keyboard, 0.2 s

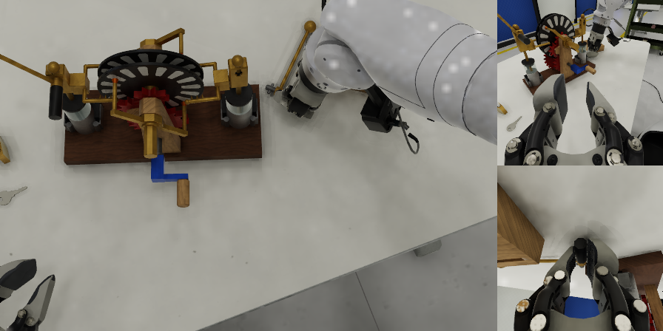R 67 912 403, -22 97 12, -42 2 -91, 14. L -227 757 125, 62 -3 79, 79 0 -62, 25. Camera 925, 0 95 31, 100 0 0

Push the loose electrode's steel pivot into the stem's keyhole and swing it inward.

R> r9 s1 x14
